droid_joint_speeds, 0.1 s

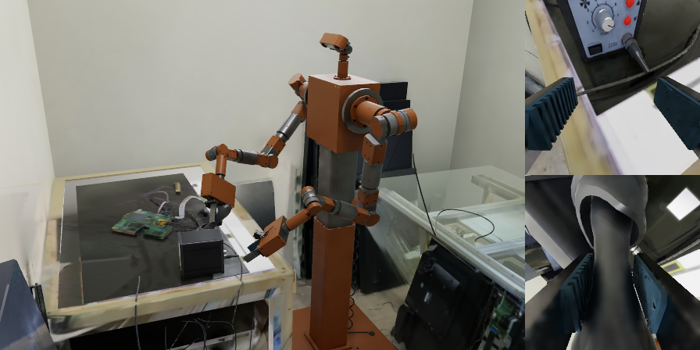R joints 139 -110 -101 -57 25 78 74, 556 114 133, 28 62 -74, -70 -40 -60, 30. L joints -82 -108 93 -125 -9 75 35, 473 258 58, 67 -37 -65, -48 -88 0, 65. Camera 945 1677 896, -32 -88 -34, -94 34 0

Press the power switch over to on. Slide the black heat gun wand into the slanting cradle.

[0.01, 0.00, 0.00, -0.01, 0.00, 0.01, 0.01, 0.27, 0.00, 0.00, 0.00, 0.00, 0.00, 0.00, 0.00, 0.26]
